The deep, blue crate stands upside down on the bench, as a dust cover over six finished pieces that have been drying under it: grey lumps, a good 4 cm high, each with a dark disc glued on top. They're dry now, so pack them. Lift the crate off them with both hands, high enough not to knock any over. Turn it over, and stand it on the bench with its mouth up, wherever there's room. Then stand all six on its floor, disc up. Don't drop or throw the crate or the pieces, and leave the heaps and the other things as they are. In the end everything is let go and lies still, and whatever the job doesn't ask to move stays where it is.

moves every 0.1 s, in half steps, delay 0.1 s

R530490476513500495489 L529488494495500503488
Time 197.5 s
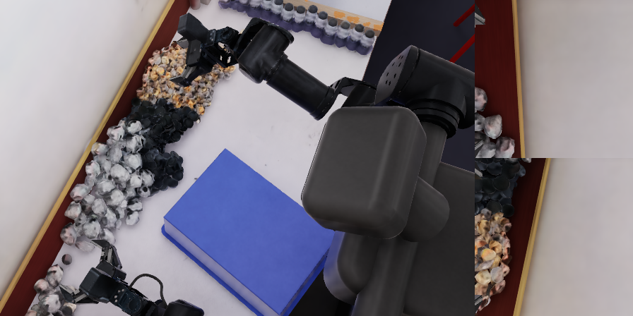C569 R456756410418556510512500599107e570723353 L406758282417525550552498586107e529727216

R562480450526500489489 L557478489487500505488
R589474420535498484491 L588472484481502507491e556490424
R607474407543498483500e631504480 L603466481480502508500e557482410
R614474399545496482500e639490490 L619466482477504507500
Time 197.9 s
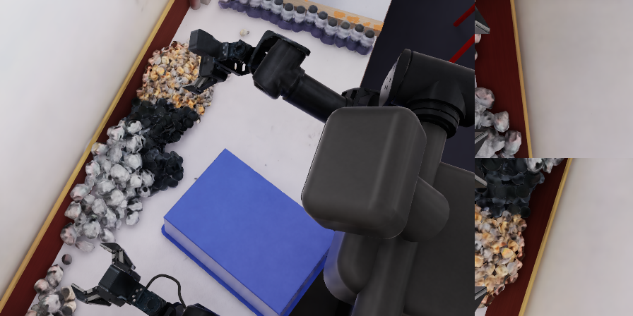C569 R469750401423559524513478597096e582725348 L417752279415526547550509586095e536726208

R615476396541494479500 L623462482477504507500
R612480393531494486500 L633466474481510507500
R610484390523492493500 L642472470485518506500
R616498389512490496500 L647486463490526503500e575412387
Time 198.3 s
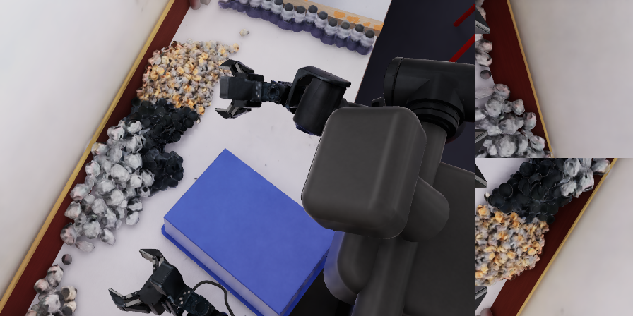C569 R494742380428556541508448585096e611718343 L446744273417527548555526579095e552715189

R615504387501488502500 L644492457497532499500
R619514390488486508500 L639508451502538495500
R619520390480486513500 L634516449507542492500
R625528402477488512500 L604522453504536491500
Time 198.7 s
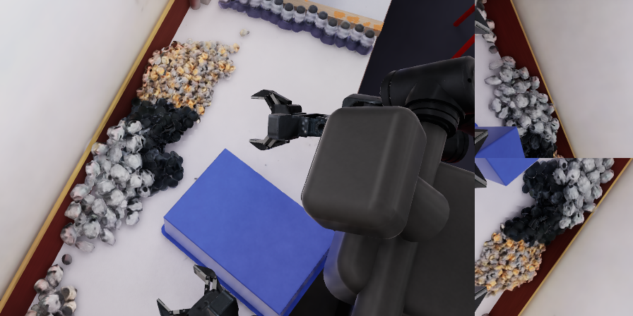C569 R513740357418549530504453588096e637699333 L473741266433524570574524563095e562697170

R622532401473486514500e593334502 L576524461503528492500
R624534400473484514500e563356526 L568516470506526495500
R624532396473482514500 L568516470506526495500
R620528393472482515500 L569516467506526495500
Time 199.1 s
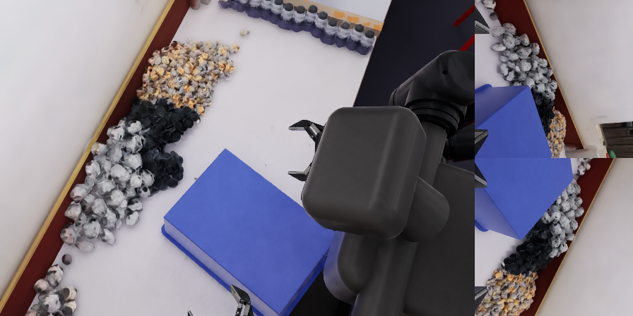C569 R534743337408538512501470595096e653674333 L488743260450522583586518547095e562685162

R617526390471482517500 L569516467508526494500
R603534389473480518500 L597528466508540494500
R590542386479480520500 L627538466511554495500
R546552402490484521500 L614558482505552497500
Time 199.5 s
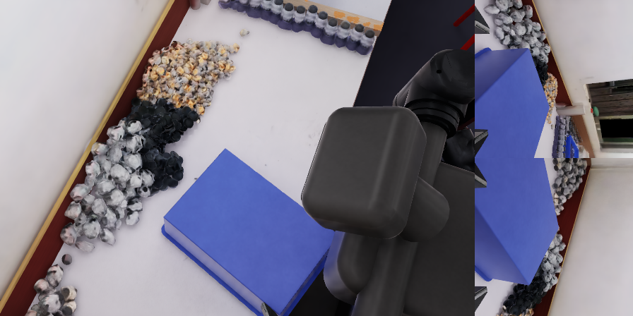C569 R555747314403523493490487599096e653671336 L509747254477516596597512521095e558683159

R511564416499486516500 L587566503499544503500
R491538457501494511500 L539538509500522504500
R491512491 L505510504
R496500500
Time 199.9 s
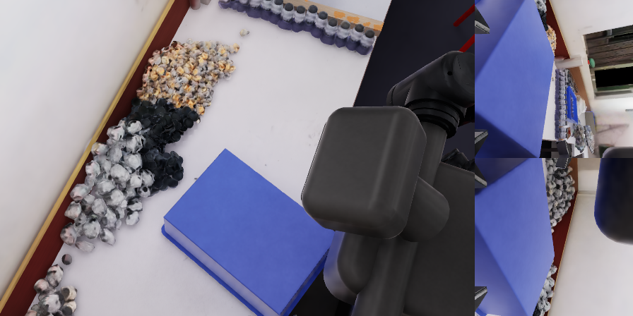C569 R557755303402517487485487598096e650682333 L519755254496516599599513502095e554687161

hold
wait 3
R498526492504500503500 L505528504502500504500
R499554485507500505500 L510554506502500508500
R494584479512500505500 L511584508504498512500
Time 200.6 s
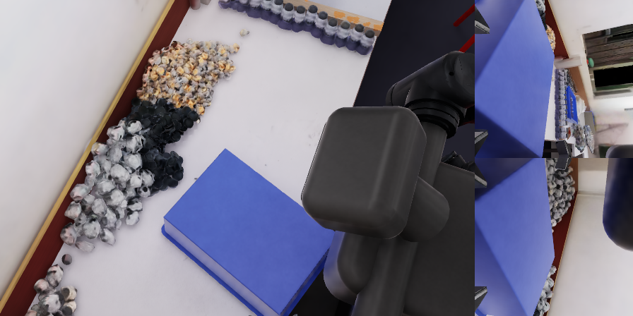C569 R557759302402515488485485598096e648686331 L520758255496515599599515502095e555691164

R489600474515498508500 L509598509506498515500
R482598473514498509500 L507602514505498513500
R477594478513500507500 L500596518505496513500
R469556487507500505500e444560509 L492558524502496508500
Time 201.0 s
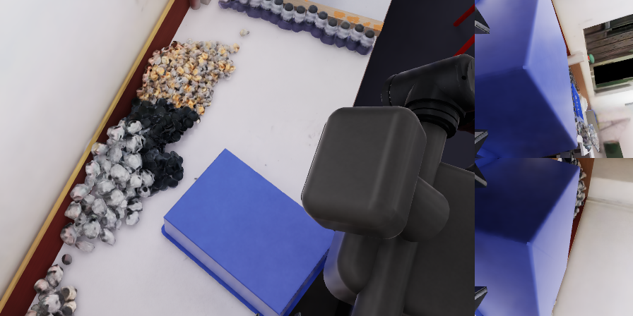C569 R556777296401512488485475596096e637701327 L525777256495511599597525503095e556708177

R460522496e470530516 L482522531
R471502492 L495502525
R480500488 L506500521
R486500485 L508500516
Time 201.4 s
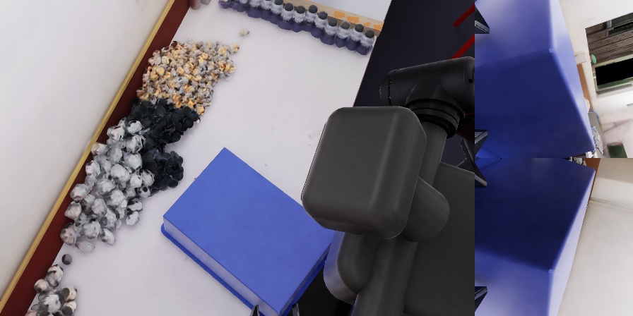C569 R550782295401510489486472595097e630709328 L523782262492511599596527505096e554714186

R485500479 L515500517
R486498478500498500488e493506513 L522500516502504499488
R488498477500496500487e493506517 L527500518502506499488
R493498474498492501487 L526500516500506500488
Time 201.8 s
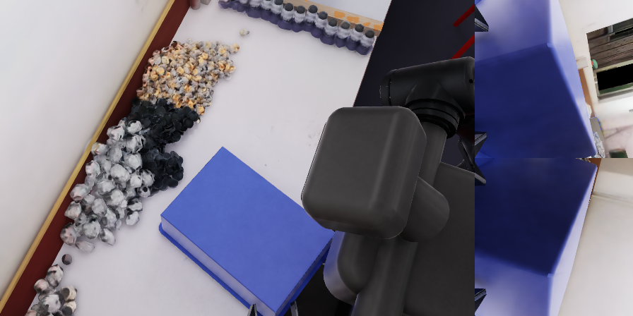C569 R548782296401510493490472595097e630709328 L522782263489510599596528508096e555714186

R500498464497490499489 L527500513500508500489e500498496
R501498466497490499489 L529500512502508499490e498498496
R501498466499490498489 L529500512501510497490
R501498466499490498490 L529500512499508498490
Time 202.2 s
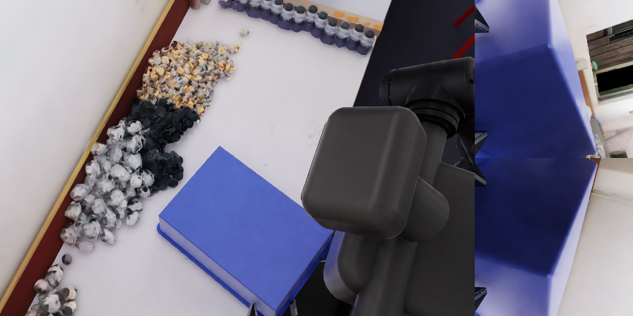C569 R548782296401510493490472595097e630709329 L522782263488510599596528508096e555714186

R501498466497490499490 L529500512499508498490
R501498466497490499490 L531500513502508499490
R501498466498490501490 L531500513502510499490
R501498468498490501490 L531500513501510497490
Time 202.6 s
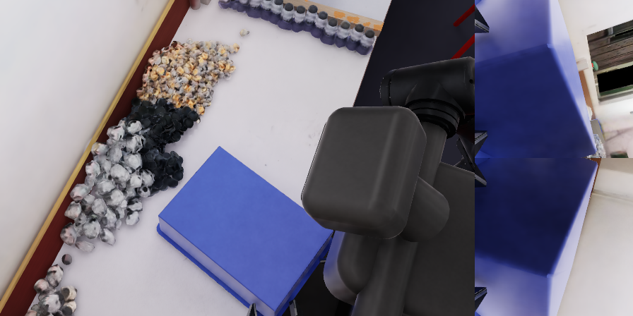C569 R548782296401510493490472595097e630709329 L522782263488510599596528509096e555714186

R501498468497490499490 L530500514501510497490
R501498468499492498490 L531500513502510499490
R501498468499492498490 L531500513502508499490
R501498468497490499490 L531500513499508498490
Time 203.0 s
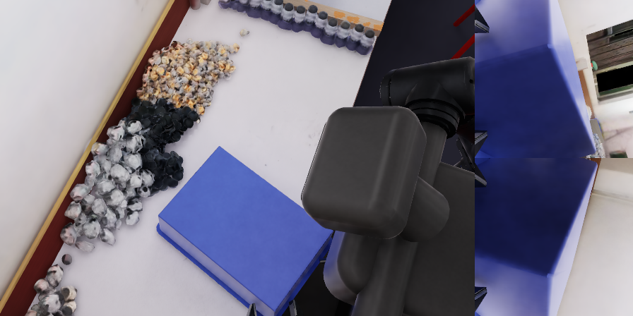C569 R548782296401510493490472595097e630709329 L522782263488510599596528508096e555714186

R501498468498490501490 L531500513499508498490
R501498468498490501490 L532500515501510497490
R501498468499490498490 L532500515502510499490
R501498468499492498490 L531500513502510499490
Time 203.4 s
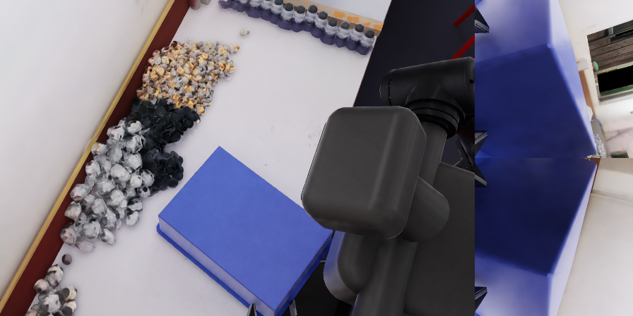C569 R548782296401510493490472595097e630709329 L522782263488511599596528508096e555714186

R501498468497490499490 L532500515501510497490
R501498468498490501490 L532500515501508497490
R501498468498490501490 L532500515501508497490
R501498468500492500490 L532500515501508497490
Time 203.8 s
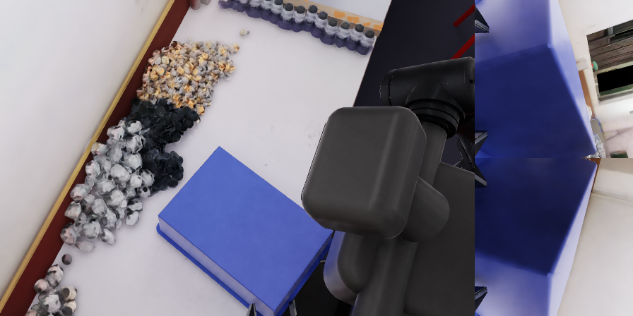C569 R548782296401510492490472595096e630709329 L522782263488510599596528508096e555714186

R501498468499492498490 L532500515502510499490
R501498468499492498490 L532500515502510499490
R501498468497490499490 L532500515501508497490
R501498468497490499490e495504503 L532500515501508497490
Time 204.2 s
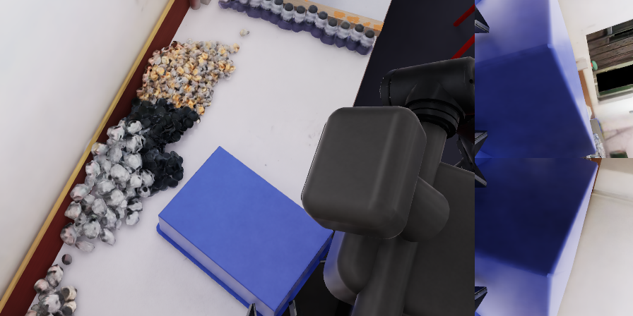C569 R548782296401510493490472595096e630709329 L522782263488510599596528508096e555714186

R501498468498490501490 L532500515501508497490
R501498468498490501490 L532500515501508497490
R501498468498490501490 L532500515501510497490
R501498468499492498490 L532500515501510497490
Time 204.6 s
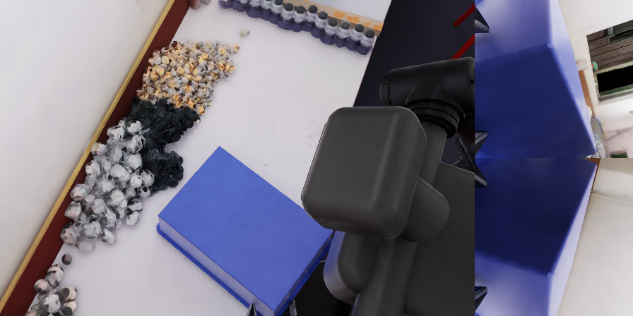C569 R548782296401510493490472595096e630709329 L522782263488510599596528508096e555714186

R501498468499492498490 L532500515501508497490
R501498468499490498490 L532500515500508500490
R501498468498490501490 L532500515502510499490
R501498468498490501490 L532500515501510497490
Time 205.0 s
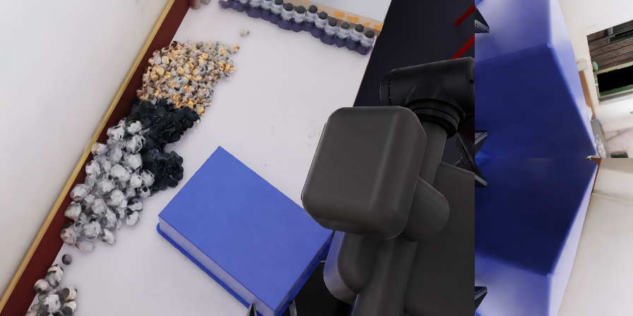C569 R548782296401510493490472595096e630709329 L522782263488510599595529508096e555714186

R500498469498490501490 L532500515501510497490
R500498469499490498490 L532500515501508497490
R501498468499492498490 L532500515501508497490
R501498468497490499490 L532500515501510497490
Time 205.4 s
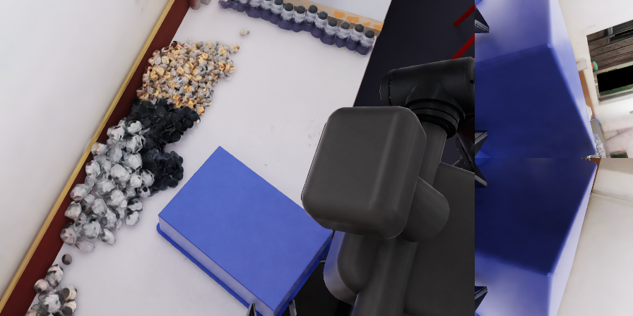C569 R548782296401510493490472595096e629709329 L522782263488510599596528508096e555714186

R501498468498490501490 L532500515501510497490
R501498468498490501490 L532500515502508499490
R501498468499492498490 L532500515502508499490
R501498468499492498490 L532500515501510497490
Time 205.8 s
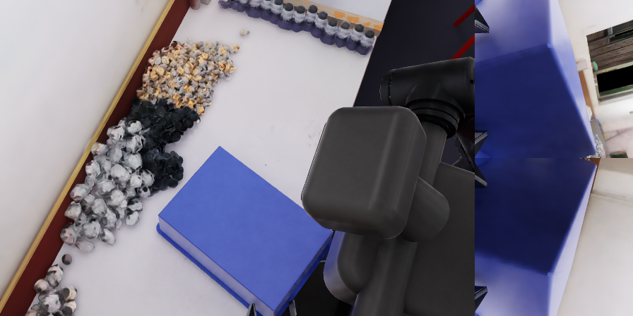C569 R548782296401510493490472595096e629709330 L522782263488510599595528509096e555714186

R501498468499490498490 L532500515499510498490
R500498469498490501490 L532500515499510498490
R500498469498490501490 L534500514502510499490
R500498469498490501490 L534500514502510499490
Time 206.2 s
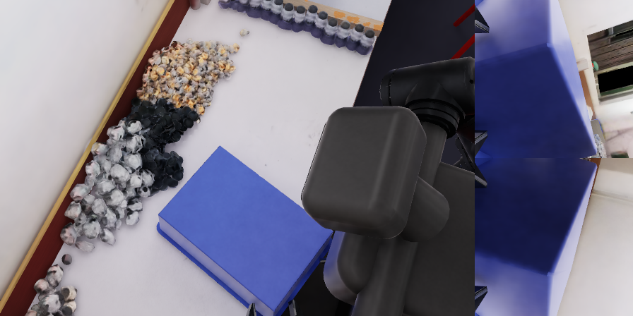C569 R548782296401510492490472595096e630709329 L521782263488511599596528508096e555714185

R500498469499492498490 L534500514501510497490
R500500469499492498490 L532500515501510497490
R501498468497492499490 L534500514501510497490
R501498468498490501490 L534500514501508497490
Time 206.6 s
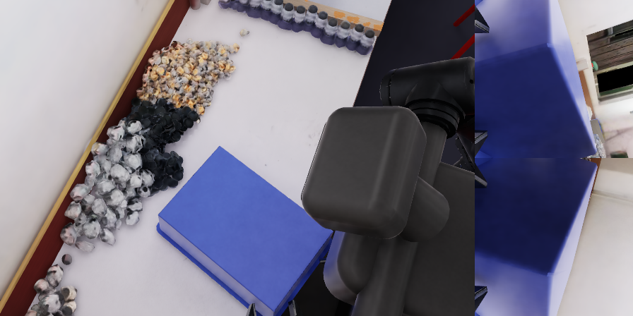C569 R548782296401510493490472595096e630709329 L521782263488510599596528508096e555714186

R500498469498490501490 L534500514501508497490
R500498469499492498490 L534500514501510497490
R500500469499492498490 L534500514501510497490
R501498468498492501490 L534500514501510497490
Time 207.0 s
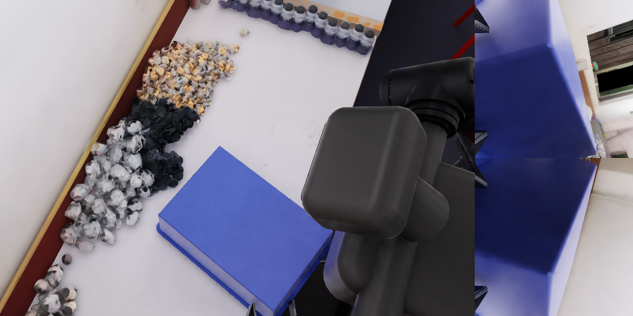C569 R548782296401510493490472595096e630709329 L521782263488511599596528508096e555714186

R500498469498490501490 L534500514502510499490
R500500469499492498490 L534500514502510499490
R500500469499492498490 L532500515501508497490
R500498469499492498490 L532500515501508497490
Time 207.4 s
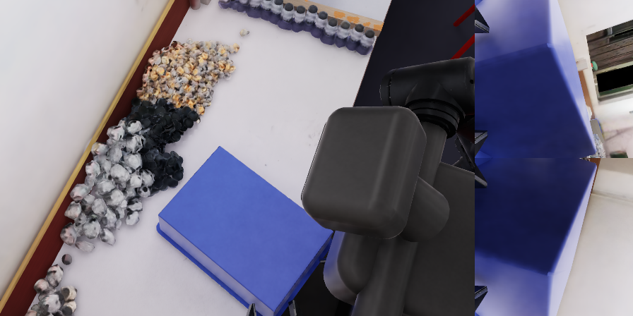C569 R548782296401510493490472595096e629709329 L522782263488510599596528508096e554714186

R500498469497490499490 L532500515501510497490
R500498469498490501490 L532500515501510497490
R500498469498490501490 L534500514501510497490
R500500469500492500490 L534500514501508497490
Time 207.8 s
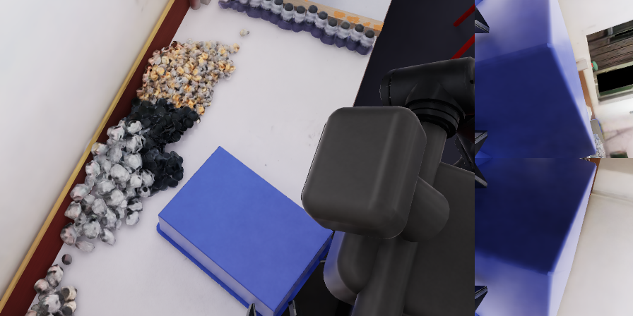C569 R548782296401510492490472595095e630709329 L521782263488510599596528508096e555714186

R500500469499492498490 L534500514501508497490
R500498469499492498490 L534500514501510497490
R500492469500490500490 L532492515502510499490
R500484469500490500490 L532486515502510499490
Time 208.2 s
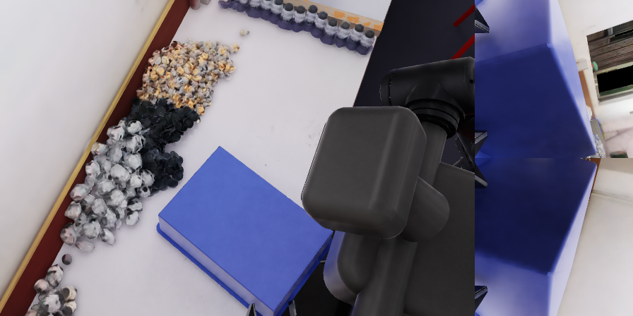C569 R548782296401511493490472595096e630708329 L521782263488511599596528508096e555714185

R498464470500490504490 L533466517504510503490
R494444471500492509490 L531448518507510505490
R486432478504492512490 L522436525511510508490
R480428483505490513490e525474523 L516432530511510508490
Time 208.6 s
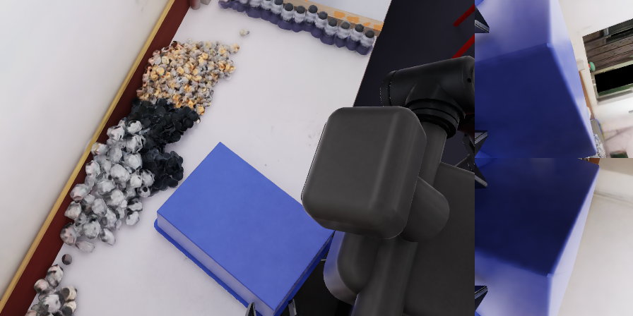C569 R547777297401509493490469594095e633706330 L521776263488509599595531509096e557711182

R470434490503490510490e521478528 L508438537507510505490
R465442493498492505490 L502446539505510502490
R472458490496492502490 L509462536505510502490
R479470486496492502490 L516474532505510502490
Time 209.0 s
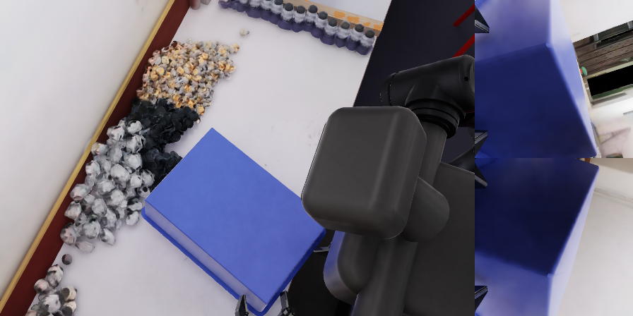C569 R542768301400506493491465593095e637702334 L515767267487506599594533510096e558708179

R489478479497490504490 L524484524503510501490
R493482474497490504490 L529488521503510501490
R498486470497490504490 L533492517503510501490
R498486470497492504490 L532492515502510499490
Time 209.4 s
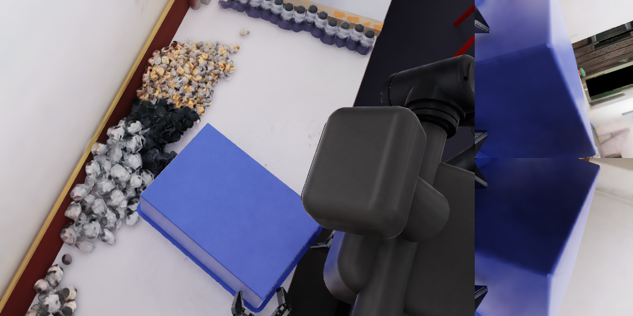C569 R540766302400506493491465593095e638701335 L513765269487506599594534510096e558708179

R498486470497492504490 L532492515502510499490
R497486468497492504490 L532492515503510501490
R497486468497492504490 L534492514503510501490
R498486470497490504490 L534492514503510501490
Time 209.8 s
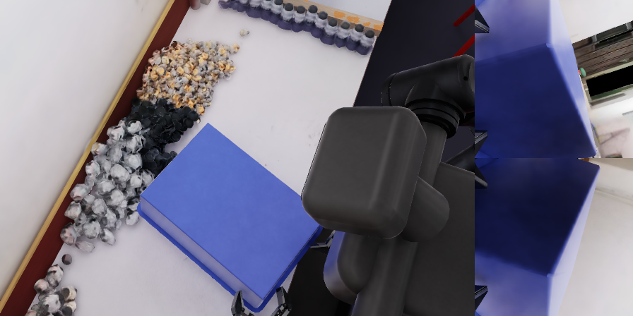C569 R540766302400506493491465593095e638700336 L513765269487506599594534510096e558709179

R494482483499492503490 L529490530507512501490
R490476498504494503490 L524488546510512502490
R482466531509496504490 L514482580514514502490
R478458554513498504490 L507478605519518502490
R476450571515502503490 L504472626521520501490
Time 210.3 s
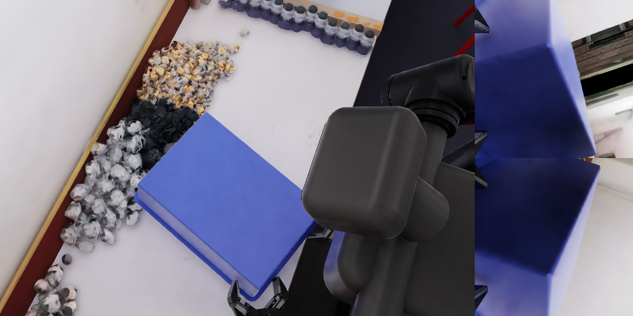C569 R538763310400506495493460591095e640698338 L510764277490500599594534510096e555713184

R478448579516504501490 L504468635521522501490
R483444581513506500490 L508464638518524500490
R485442580513508498490 L512460638515526499490
R488440578509510495490 L516454636512528496490
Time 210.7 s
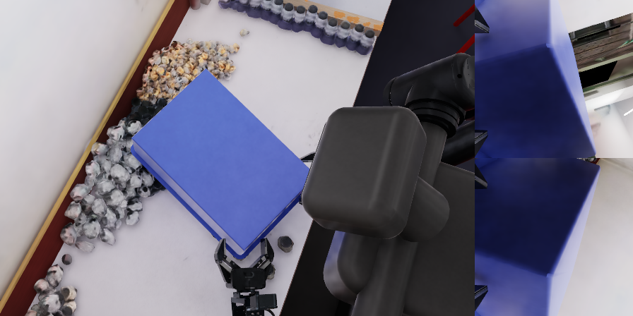C569 R534754333400508506501449586095e645689344 L504759304499488599595531505096e545723199

R491438579506510495490 L520450636509530495490
R495434574501512493490 L526444633506532495490e441516564
R496432572498514492490 L528440629504532494490e434510561
R499426568494516492490 L531432626499534494490
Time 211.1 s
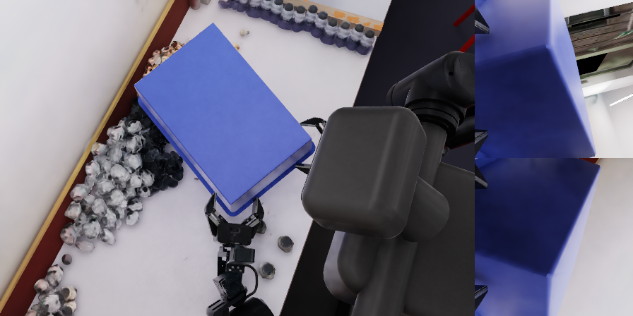C569 R534743353403515520510447584095e649678347 L500751328512486598597523491095e534726213

R499422568492516493490 L533426625496536493490
R500416565487516493490 L536416619494534492490
R502414564483516493490 L539410615491534491490e430490561
R501408563480512492490 L543402610487532493490e423482560
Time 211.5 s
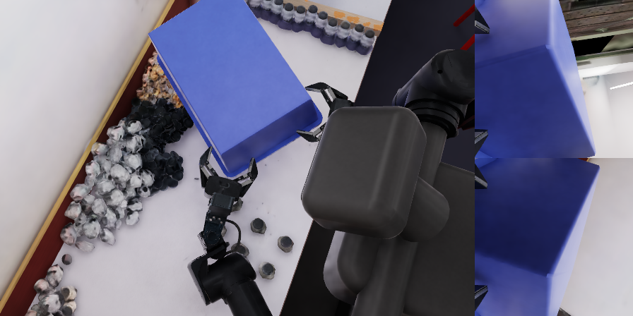C569 R536731370410525534520455587094e653665345 L500740350528493596596511473095e523726225

R501408563478510491490 L546400607484530495490
R501406558478502493490e509426473 L552392597485522492490
R500406556478496493490e504430478 L556390588486518491490e440468571
R498408557480490492504 L563388578488510490490e443466565
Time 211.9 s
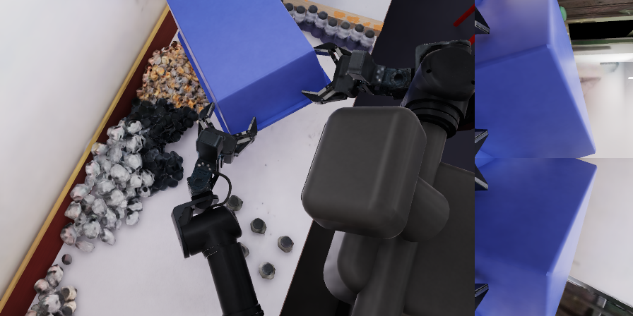C569 R540716387416540536526471592092e655650342 L503726369537507593593498463094e511722237

R496410554482484491500 L563390571486506491490
R494416550482476491500 L569392559486500489490
R493420548481470489500 L570392549486494487490
R491434536480470488500 L567400535486492487490
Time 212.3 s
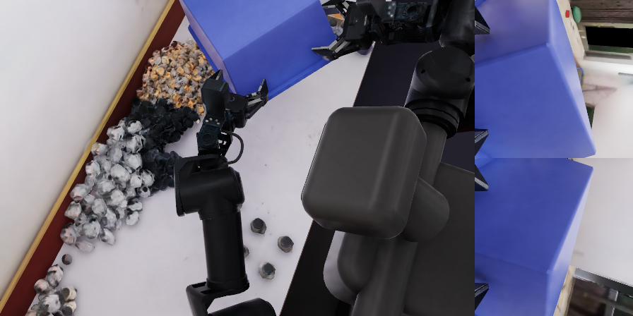C569 R543701402417551522516485597092e653638345 L508711380531519593595483472094e501714247

R489444522482472487500 L564414523486494489490e422426540
R487456509479472486500 L558424513486496489490
R483462502477472485500 L555434506483496489490
R481466494474474484500 L554442499480496483490e445420533
